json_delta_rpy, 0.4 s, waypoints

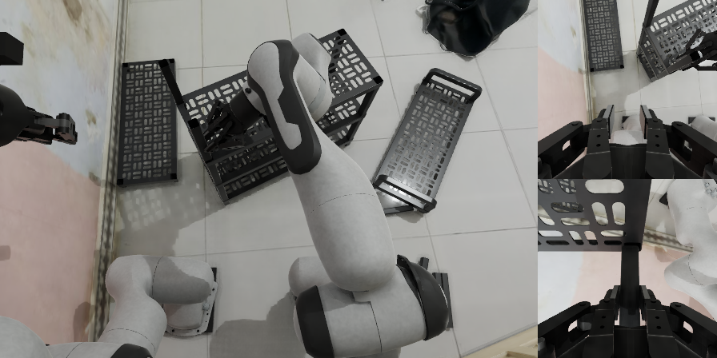R 307 102 477, -37 73 -57, -89 -46 -1, 21. L 180 279 747, 28 0 -96, 1 -100 0, 30. Camera -50 -39 1190, 35 0 -94, 1 -100 1

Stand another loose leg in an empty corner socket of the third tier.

{"right": {"position": {"x": -2.1, "y": -1.2, "z": -18.2}, "rotation": {"roll": -0.1, "pitch": 0.1, "yaw": 0.2}, "grip": 0.00}, "left": {"position": {"x": 0.3, "y": 0.4, "z": -0.1}, "rotation": {"roll": 0.2, "pitch": 0.0, "yaw": -0.2}}}
